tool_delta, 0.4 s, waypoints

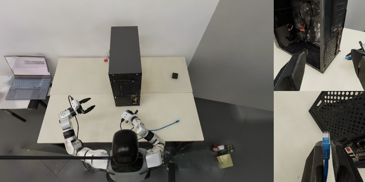R -49 1085 464, -45 49 75, 51 -55 66, 10. L -272 903 444, 81 7 58, 59 -1 -81, 58. Camera 1160, 1 86 51, 100 -2 0

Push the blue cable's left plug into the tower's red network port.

R513525485466481468494 L500500500500500500501
